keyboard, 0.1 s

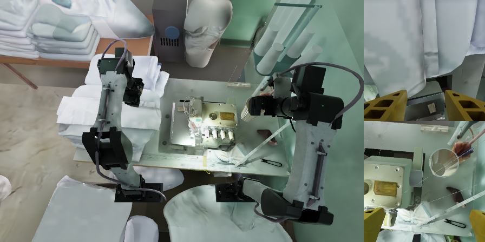R 313 550 303, 1 87 49, 100 -1 1, 94. L -180 660 399, 7 98 16, 18 -17 97, 40. Camera 1184, 1 91 40, 100 -2 0

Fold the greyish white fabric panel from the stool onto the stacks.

L> r5 i1
